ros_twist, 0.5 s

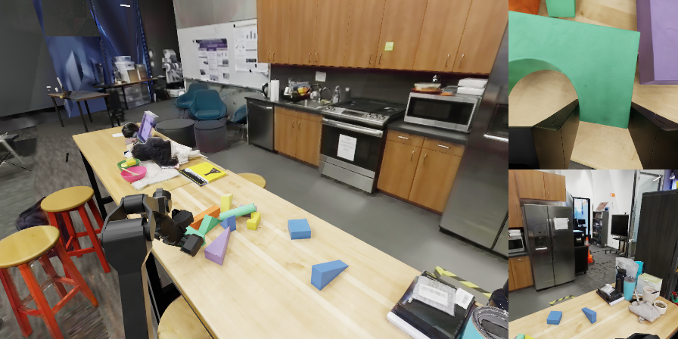R 365 266 49, 44 0 -90, -1 -100 0, 38. Camera -104 -313 665, 77 48 -43, 52 -86 -3

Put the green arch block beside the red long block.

twist: {linear: {x: 0.024, y: 0.000, z: -0.046}, angular: {x: 0.00, y: 0.00, z: 0.00}}
gripper: {position: 0.037}
